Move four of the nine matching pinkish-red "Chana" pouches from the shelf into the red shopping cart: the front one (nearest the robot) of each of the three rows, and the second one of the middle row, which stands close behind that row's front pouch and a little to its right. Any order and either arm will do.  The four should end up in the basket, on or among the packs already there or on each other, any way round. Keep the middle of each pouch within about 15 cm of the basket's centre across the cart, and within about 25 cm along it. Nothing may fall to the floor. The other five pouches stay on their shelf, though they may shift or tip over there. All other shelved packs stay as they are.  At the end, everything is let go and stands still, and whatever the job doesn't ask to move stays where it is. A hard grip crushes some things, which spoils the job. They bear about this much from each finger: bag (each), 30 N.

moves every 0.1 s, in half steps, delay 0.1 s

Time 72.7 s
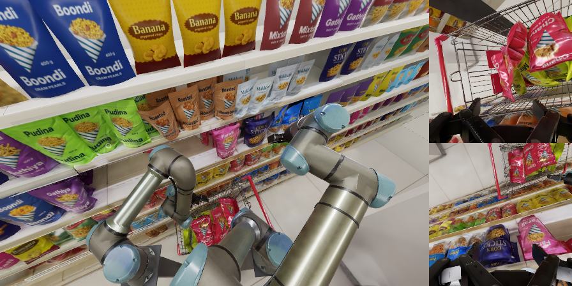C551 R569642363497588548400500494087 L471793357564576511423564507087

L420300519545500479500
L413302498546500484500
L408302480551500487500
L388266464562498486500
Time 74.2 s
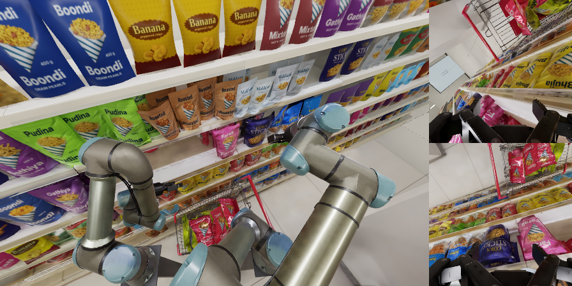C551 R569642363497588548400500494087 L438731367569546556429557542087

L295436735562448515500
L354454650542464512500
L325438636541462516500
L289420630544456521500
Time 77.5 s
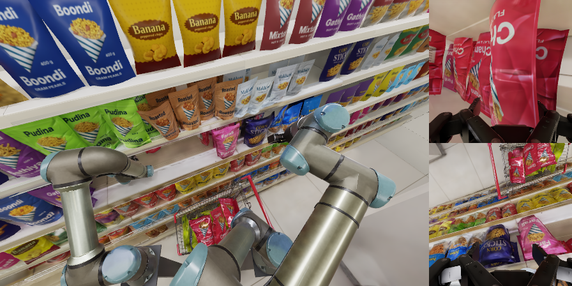C551 R569642363497588548400500494087 L376703435533507594407516532087

L492498512500494500481
L492498512
L495500511500496500500
L495500511500496500500
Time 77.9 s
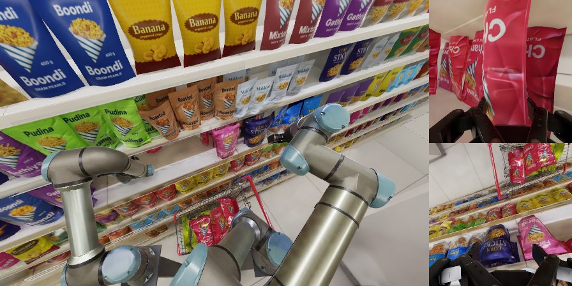C551 R569642363497588548400500494087 L375702437530506595406516529067

L495502509
L496502507
L497502503500498500460
L498502499500498500460
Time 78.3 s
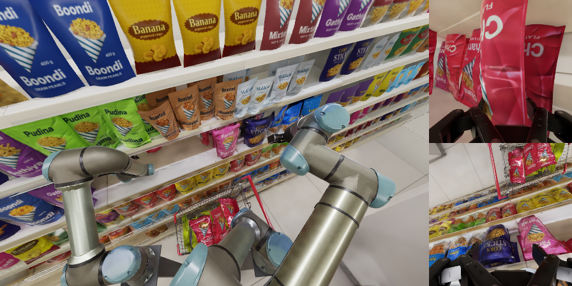C551 R569642363497588548400500494087 L375702439529506595405516528067

L498502499500498500460
L500502500500500500460
L500502500500500500460
L500502500500500500460
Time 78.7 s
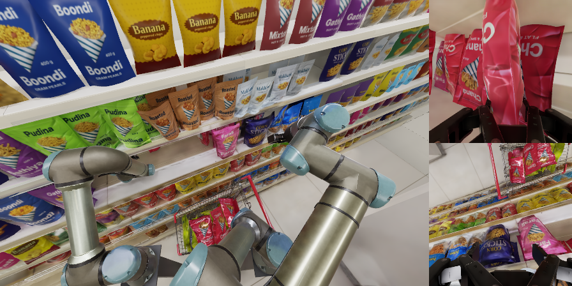C551 R569642363497588548400500494087 L374702439528506596405516527048

L501502498500500500460
hold
L500488500504500499490
L500472500509500496490
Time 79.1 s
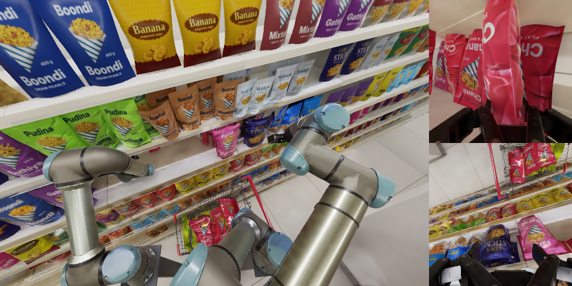C551 R569642363497588548400500494087 L374702439528506596405516527048

L500474500509500496490
L500486500
hold
L500496500
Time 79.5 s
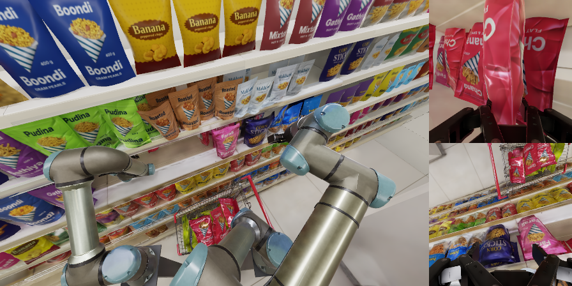C551 R569642363497588548400500494087 L374699439528502596405516528046

L500496500
L500496500
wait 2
L509498498501502498490
L533498493498504493490
L569502482492510485490
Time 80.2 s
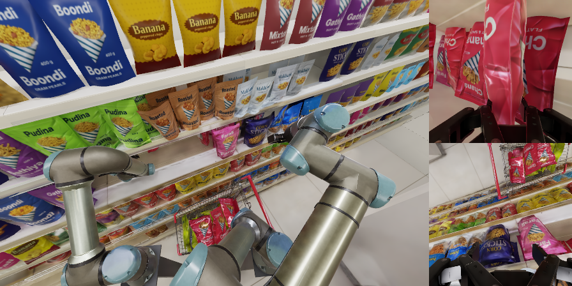C551 R569642363497588548400500494087 L375699438529502596406517528045

L606504470486516475490
L635502457482520468490
L660502441477524462490
L676502423472526459490
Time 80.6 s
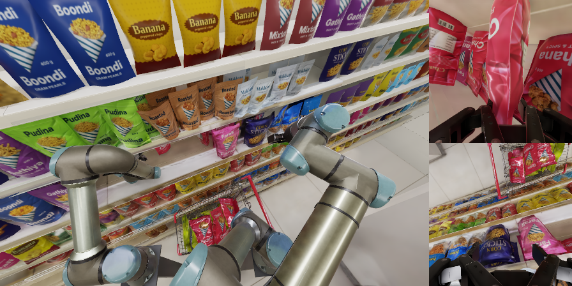C551 R569642363497588548400500494087 L399700431541505591415538536043

L685502405468530458490
L686502386462530456490
L682500369459532455490
L672498355454530456490
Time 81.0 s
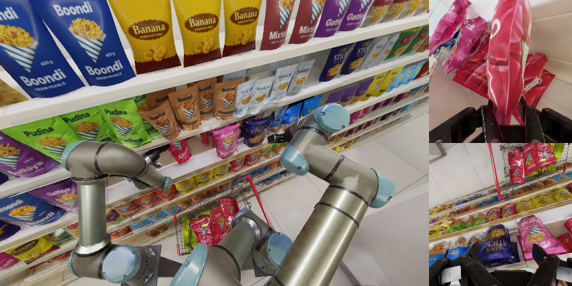C551 R569642363497588548400500494087 L432701412559511580437567538042

L658498343451530459490
L639496338450528463490
L619496336449528467490
L599494339450526471490
